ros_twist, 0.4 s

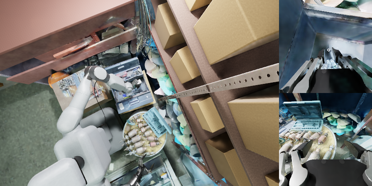R 300 -323 133, 79 22 -58, 25 -97 -3, 100. L 520 331 -145, 42 8 -90, 18 -98 0, 24. Camera 427 138 1230, 3 7 -100, 90 -44 0

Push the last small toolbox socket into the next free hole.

right_twist: {linear: {x: 0.000, y: 0.000, z: 0.000}, angular: {x: 0.00, y: 0.00, z: 0.00}}
right_gripper: {position: 0.100}
left_twist: {linear: {x: -0.001, y: 0.001, z: -0.014}, angular: {x: 0.01, y: 0.00, z: 0.00}}
left_gripper: {position: 0.017}
